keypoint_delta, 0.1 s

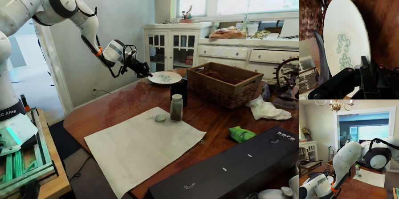R -13 349 1023, 79 54 -30, -50 84 19, 8. Camera 382, -3 46 89, 100 6 0

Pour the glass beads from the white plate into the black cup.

R493475500495507502503494499
